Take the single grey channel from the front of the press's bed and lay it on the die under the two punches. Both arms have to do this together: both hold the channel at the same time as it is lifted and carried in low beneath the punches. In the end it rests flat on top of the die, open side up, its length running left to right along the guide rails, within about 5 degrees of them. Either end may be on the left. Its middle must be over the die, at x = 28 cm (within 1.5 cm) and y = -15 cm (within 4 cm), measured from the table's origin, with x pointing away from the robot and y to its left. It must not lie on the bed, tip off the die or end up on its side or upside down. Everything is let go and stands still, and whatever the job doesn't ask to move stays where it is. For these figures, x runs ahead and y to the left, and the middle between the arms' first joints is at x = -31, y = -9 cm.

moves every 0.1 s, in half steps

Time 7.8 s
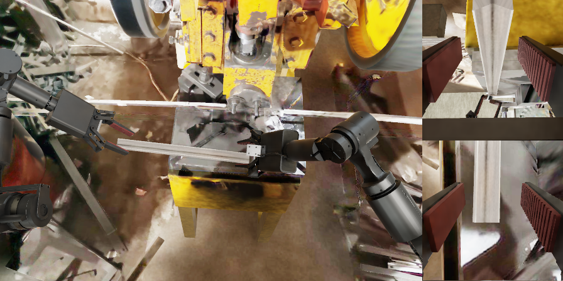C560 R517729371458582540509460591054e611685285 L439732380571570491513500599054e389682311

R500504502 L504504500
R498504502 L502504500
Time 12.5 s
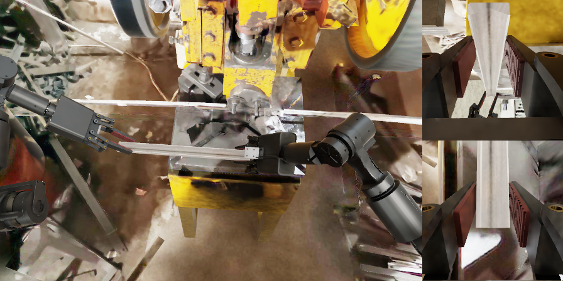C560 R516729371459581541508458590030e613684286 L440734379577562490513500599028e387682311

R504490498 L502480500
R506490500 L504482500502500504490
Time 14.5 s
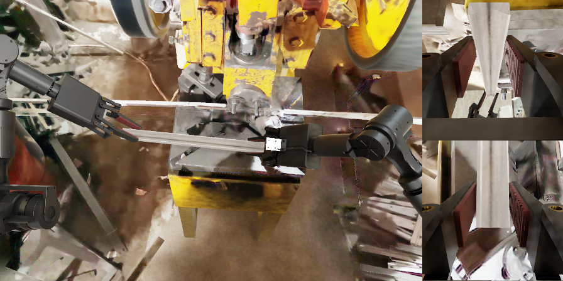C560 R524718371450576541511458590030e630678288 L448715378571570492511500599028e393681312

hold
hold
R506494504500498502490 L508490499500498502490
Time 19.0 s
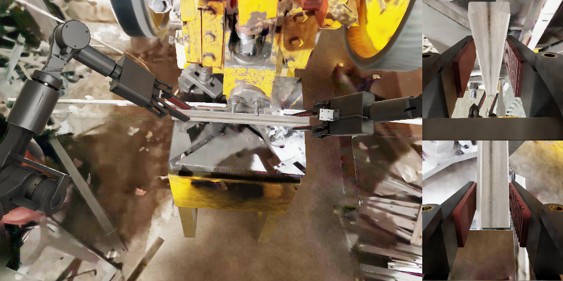C560 R557720392448576539506458591030e650665292 L481717397571570495507500600028e397671325

R500502506 L498504506
R501504508 L501504508
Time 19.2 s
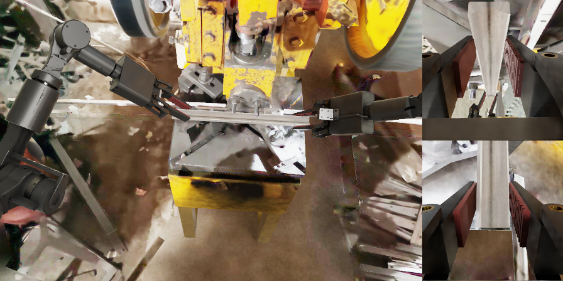C560 R557720393448576539506458591030e650665292 L481718397571570495507500600028e396671325

R501504508 L501504510
R501504508 L501502510
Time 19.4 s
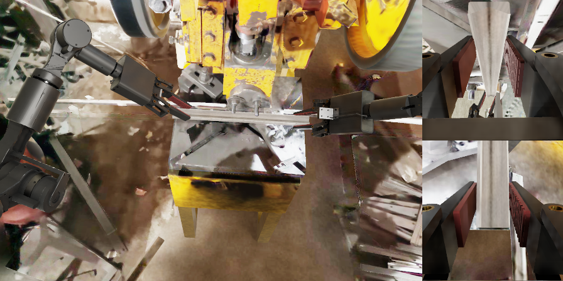C560 R557721394448576539506458591030e649665292 L481718398571570495507500600028e397670326

R500504506 L499502508
R500502506 L500502506
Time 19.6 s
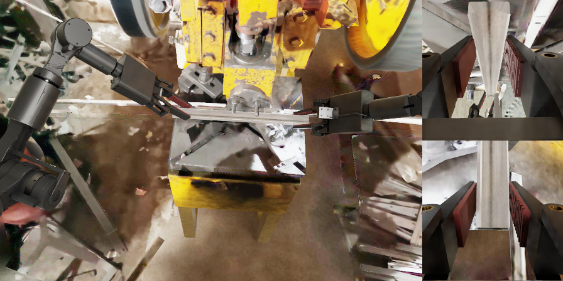C560 R557721394448576539507458591030e649665293 L481718399571570495507500600028e397669327

R500502506 L500502506
R500502504 L500502504
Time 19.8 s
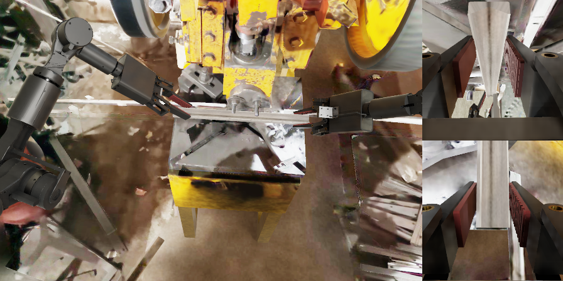C560 R558722395448576539506458591030e648665293 L481719399571570495507500600028e397669327

R498502502 L500504502
R500504502 L500504502
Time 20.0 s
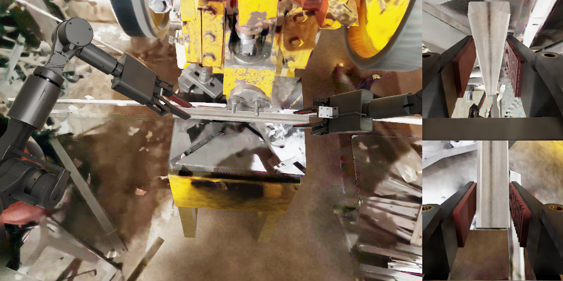C560 R558722395449576539506458591030e648665293 L481719399571570495507500600028e397669327

R500504504 L500504502
R500504504 L500504504
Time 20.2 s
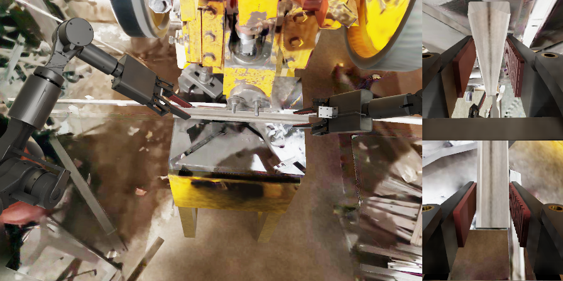C560 R558722395448576539506458591030e648665293 L481719399571570495507500600028e397669327

R500504502 L500504504
R500504502 L500504502
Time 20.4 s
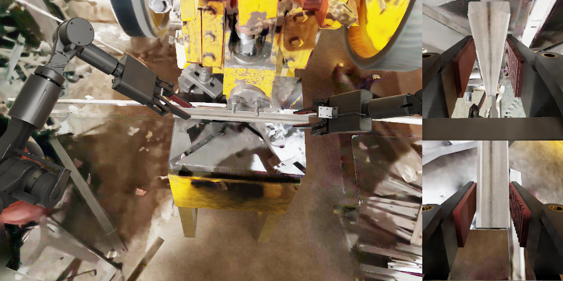C560 R558723395449576539506458591030e648665293 L481720400571570495507500600028e397668327

R498504502 L498504502
R500504504 L498504502
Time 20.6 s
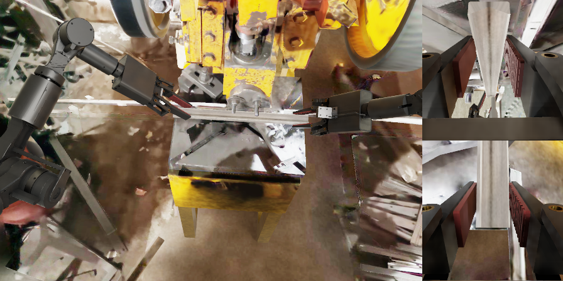C560 R558723396448576539506458591030e648665293 L481720400571570495507500600028e397668328

R500504504 L500506504
R500504502 L500506504
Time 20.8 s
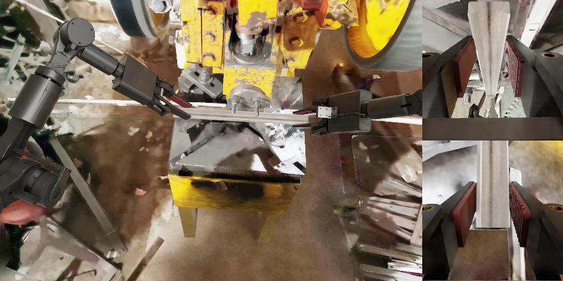C560 R558724396449576539506458591030e647665293 L481721400571570495507500600028e397668328

R500504502
hold
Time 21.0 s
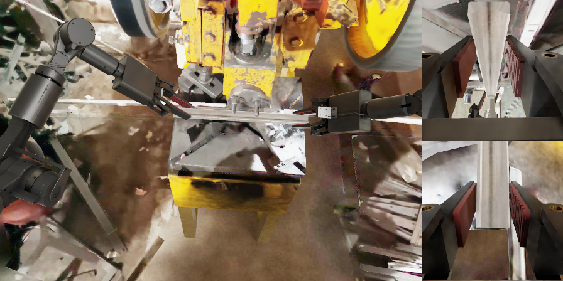C560 R558724396448576539506458591030e647665293 L481721400571570495507500600028e397668328

hold
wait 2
R500500500500500498527 L500500500500500498529
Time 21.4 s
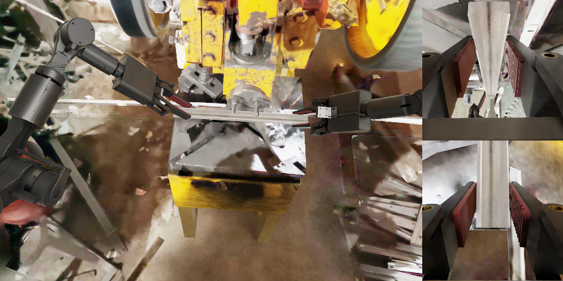C560 R558724396449576539507458591030e647665293 L481721401571570495507500600028e397668328

R500500500500500498527 L500500500500500498529
R500500500500500500526 L500500500500500500528
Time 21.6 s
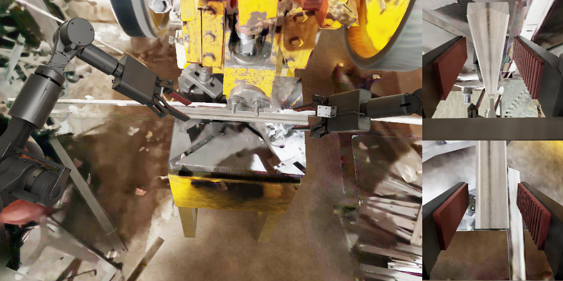C560 R557723397449576539508459591051e647665294 L481721401571570495507499600050e397668328

R500500500502498500509 L500500500498500500511
hold
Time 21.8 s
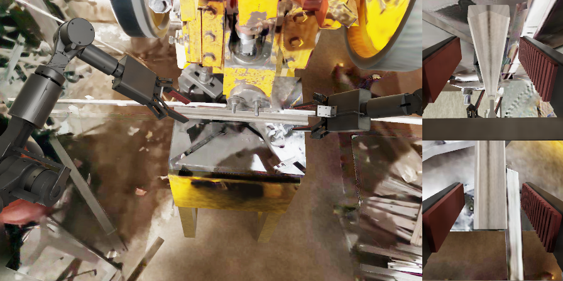C560 R557723397448576539507458591055e647665294 L481721401571570495507500600056e397668328

hold
hold
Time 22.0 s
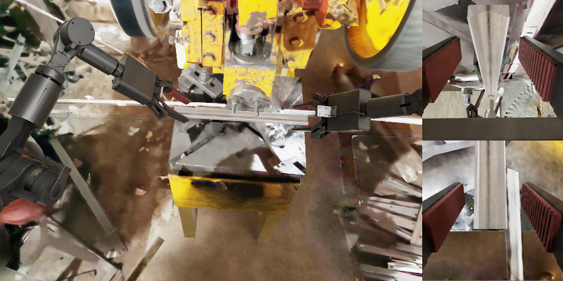C560 R557723397448576539507458591055e647665294 L481721401571570495507500600056e397668328

hold
R502492498 L496492500
R506482496 L492482501
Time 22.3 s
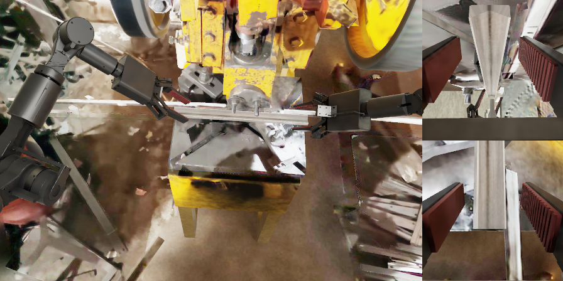C560 R557723397448576539507458590055e647665294 L480721401571570495507500600056e397668328

R508476493 L490476501
R508474493 L490474499
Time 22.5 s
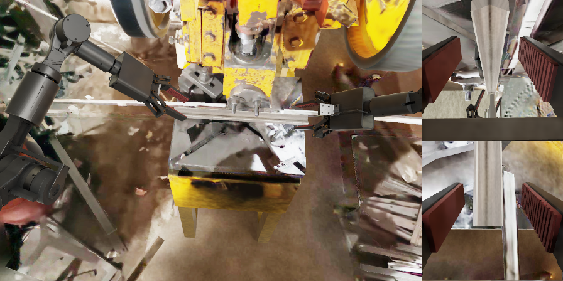C560 R558720396448576540507458590055e649664294 L479719401571570495507500600056e396668328

R508478493 L490478499
R508478493 L490480499
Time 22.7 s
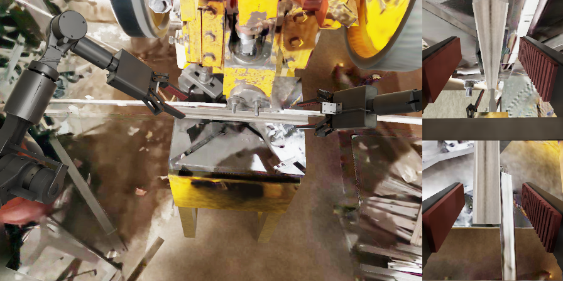C560 R559718395448576540507458590055e650663294 L479716401571570495507500600056e396667329

R507476491 L490476499
R507478491 L490478499
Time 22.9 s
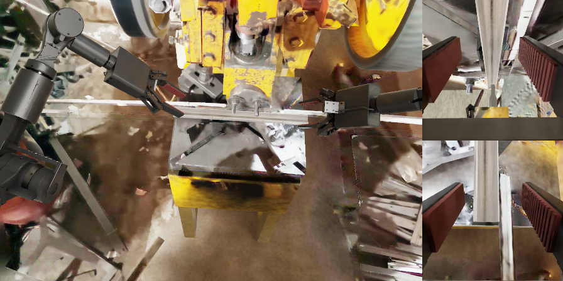C560 R560715394448576540507458590055e651662293 L477713400571570495507500600056e395667329

R507478490 L490478497
R507476488 L490478495
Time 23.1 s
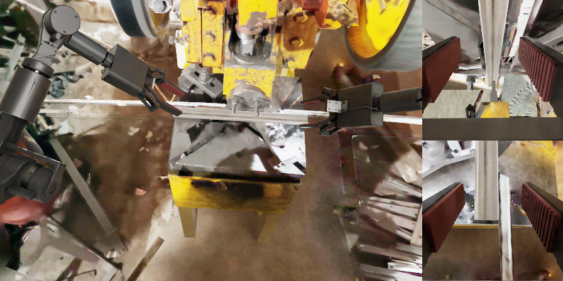C560 R560713393448576540507458590055e653661293 L476711400571570495507500600056e394667329

R507478490 L490478495
R506488496 L494488498
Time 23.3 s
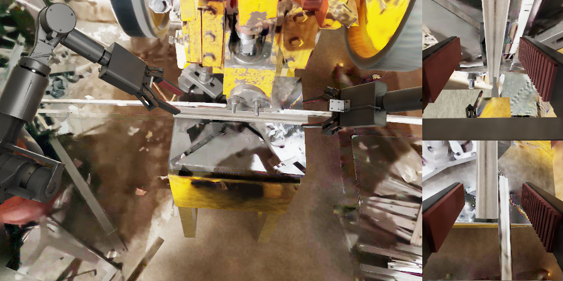C560 R561711392448576540507458590055e654660293 L476709399571570495507500600056e394667329

R502498498
hold
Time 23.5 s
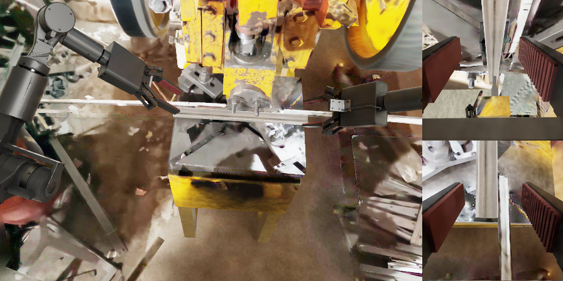C560 R561711392448576540507458590055e654660293 L475708400571570495507500600056e394667329

hold
hold
